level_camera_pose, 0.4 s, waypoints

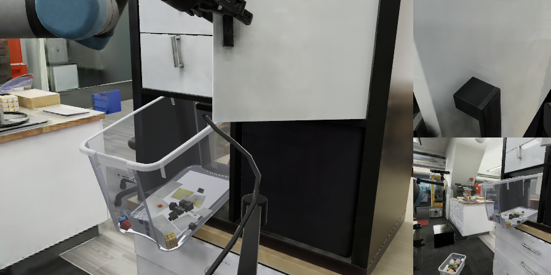R 48 6 834, 70 42 58, 64 0 -77, 85. Camera 570, 0 28 96, 100 0 0
R512501458570542558564500423085

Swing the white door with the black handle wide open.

R513502449571542557563500422085
